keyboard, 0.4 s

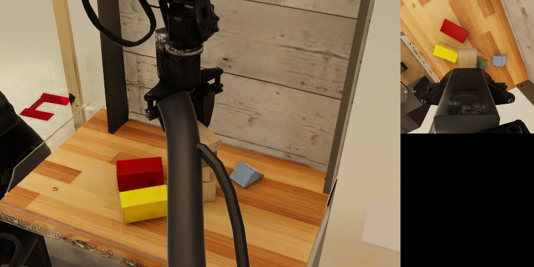R -15 327 464, 0 100 1, 80 0 59, 28. Camera 453, 0 59 81, 100 0 0

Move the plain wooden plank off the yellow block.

> d71 f5 s4 i1 q28 l1 x11
